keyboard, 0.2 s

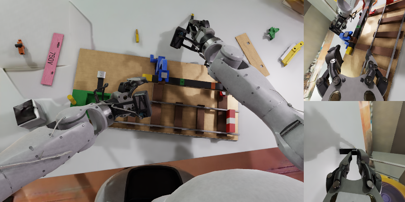R 267 809 500, -25 49 83, 18 -82 54, 14. L 81 742 212, 77 35 54, 31 54 -78, 71. Camera 868, 13 96 24, 99 -14 0

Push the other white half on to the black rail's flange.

R> x14 L> x1
